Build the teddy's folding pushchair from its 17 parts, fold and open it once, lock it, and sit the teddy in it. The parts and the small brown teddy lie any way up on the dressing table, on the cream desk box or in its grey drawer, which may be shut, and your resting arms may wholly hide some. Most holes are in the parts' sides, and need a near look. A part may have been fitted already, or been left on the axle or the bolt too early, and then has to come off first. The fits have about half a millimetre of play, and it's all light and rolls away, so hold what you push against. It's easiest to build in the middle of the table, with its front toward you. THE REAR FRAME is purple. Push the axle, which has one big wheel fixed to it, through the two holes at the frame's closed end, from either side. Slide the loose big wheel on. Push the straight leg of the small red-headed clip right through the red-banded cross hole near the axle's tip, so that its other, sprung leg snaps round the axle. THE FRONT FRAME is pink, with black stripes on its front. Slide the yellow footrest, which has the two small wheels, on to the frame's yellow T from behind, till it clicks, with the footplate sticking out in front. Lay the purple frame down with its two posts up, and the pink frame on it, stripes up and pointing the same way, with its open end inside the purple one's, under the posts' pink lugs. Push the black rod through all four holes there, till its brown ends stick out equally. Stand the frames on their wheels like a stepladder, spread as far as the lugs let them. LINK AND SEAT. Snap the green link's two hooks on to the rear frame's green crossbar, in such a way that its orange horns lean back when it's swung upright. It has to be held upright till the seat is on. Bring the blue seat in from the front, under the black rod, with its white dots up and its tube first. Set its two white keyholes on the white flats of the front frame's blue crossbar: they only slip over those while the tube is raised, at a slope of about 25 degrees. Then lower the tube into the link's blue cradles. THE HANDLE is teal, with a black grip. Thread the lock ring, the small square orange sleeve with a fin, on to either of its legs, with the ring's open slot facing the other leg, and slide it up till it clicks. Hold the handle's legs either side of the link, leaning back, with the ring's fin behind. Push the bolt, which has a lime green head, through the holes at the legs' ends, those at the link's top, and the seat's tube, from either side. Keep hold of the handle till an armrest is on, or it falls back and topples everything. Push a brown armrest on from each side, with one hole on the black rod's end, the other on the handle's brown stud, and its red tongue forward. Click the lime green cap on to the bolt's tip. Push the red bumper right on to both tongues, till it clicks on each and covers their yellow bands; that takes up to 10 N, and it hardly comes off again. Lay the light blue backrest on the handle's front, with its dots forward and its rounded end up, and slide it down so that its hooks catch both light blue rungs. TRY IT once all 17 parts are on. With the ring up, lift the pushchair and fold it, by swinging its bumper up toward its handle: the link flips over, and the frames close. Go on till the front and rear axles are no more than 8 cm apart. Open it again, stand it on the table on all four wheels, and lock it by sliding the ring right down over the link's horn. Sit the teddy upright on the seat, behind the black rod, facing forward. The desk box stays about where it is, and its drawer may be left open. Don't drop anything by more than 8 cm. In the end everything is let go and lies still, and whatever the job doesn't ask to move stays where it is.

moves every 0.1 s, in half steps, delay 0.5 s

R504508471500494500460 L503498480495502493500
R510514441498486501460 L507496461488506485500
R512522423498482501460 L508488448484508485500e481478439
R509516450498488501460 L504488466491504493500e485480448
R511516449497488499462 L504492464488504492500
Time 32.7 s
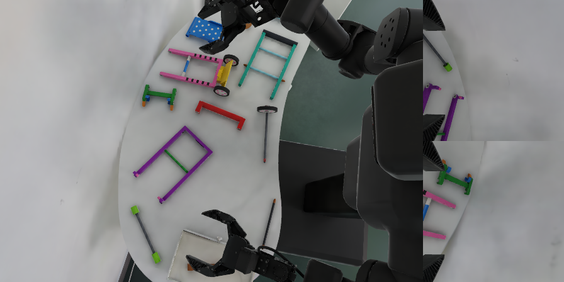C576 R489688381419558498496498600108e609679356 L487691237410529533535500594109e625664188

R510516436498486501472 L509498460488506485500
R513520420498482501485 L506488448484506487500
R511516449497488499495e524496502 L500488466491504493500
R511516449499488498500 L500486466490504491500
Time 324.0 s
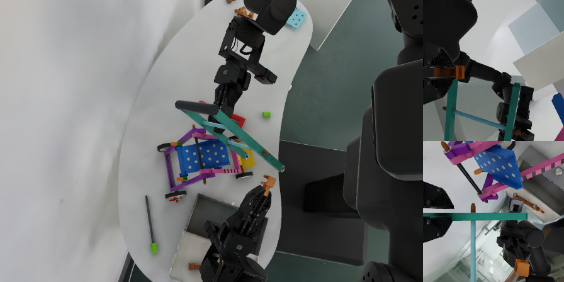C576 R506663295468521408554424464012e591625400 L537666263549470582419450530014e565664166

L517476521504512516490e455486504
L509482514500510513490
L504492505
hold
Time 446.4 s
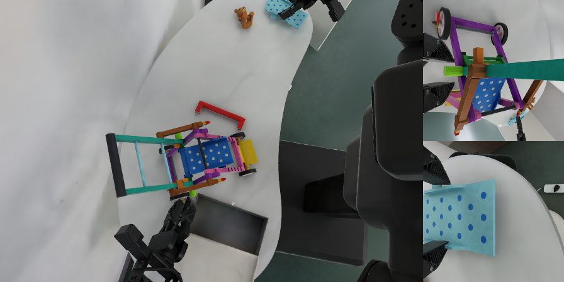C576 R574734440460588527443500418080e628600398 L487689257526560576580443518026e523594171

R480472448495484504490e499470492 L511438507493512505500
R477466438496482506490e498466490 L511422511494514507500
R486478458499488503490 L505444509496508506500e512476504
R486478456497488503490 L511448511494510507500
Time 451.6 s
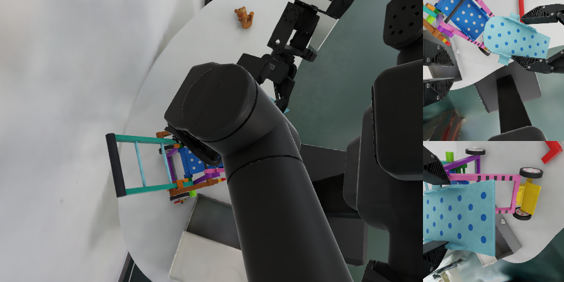C576 R530670305465565432565465433080e608607402 L523642277535593494580466450019e531553210

R485482467499492503490
R485480467497492503490
R490484474497492503490 Le491510493
R490488480499494503490 Le491510493
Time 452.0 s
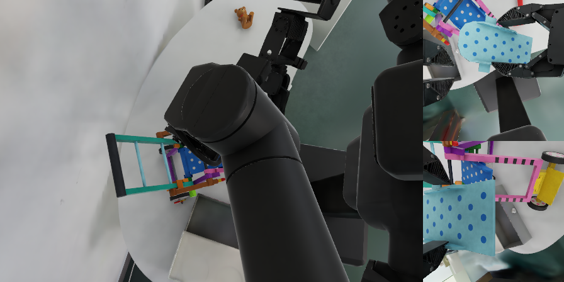C576 R526665294470561427572465441080e595628399 L523642277536593494580466450019e531553210

R492490486499496503490
R493490488
R493494488498496501490
R493494488
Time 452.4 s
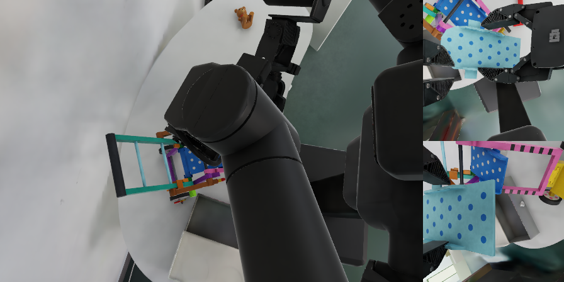C576 R524662288474560424576465446080e586634396 L523642277535593494580466450019e530554210

R493492488499496503490
R495494493
R497496499
hold
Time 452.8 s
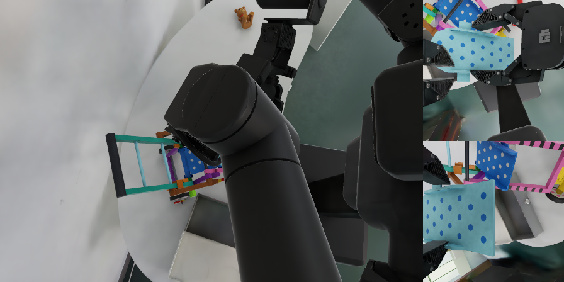C576 R523660284475559423578465449080e582636394 L523642277536593494580466450019e529554209

hold
hold
L507514497
L513524495
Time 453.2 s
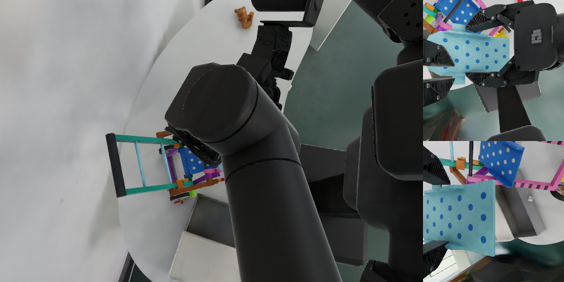C576 R522659282477558422580465451080e579637392 L523642277536593494580466450019e529555209

L515526494499498498500
L512520498
L507512497
L506510498
L504512500
L506514500
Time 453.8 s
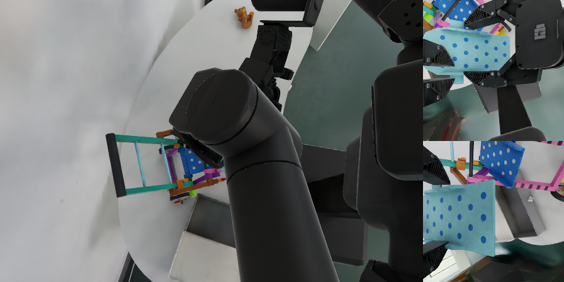C576 R522659282477558422580466451080e579637392 L524645276535593494580466451019e529555209

L506514500e489512498
L504510499e489512498
L504508500
L503504501500500500482
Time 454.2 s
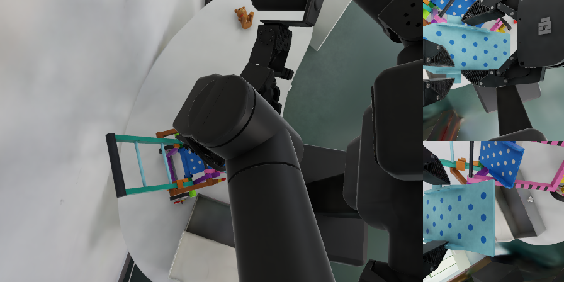C576 R522659282477558422580466451080e579637392 L526648276536593494580466451019e528556209

L502502499499500498482
L500500500500500500489
hold
hold
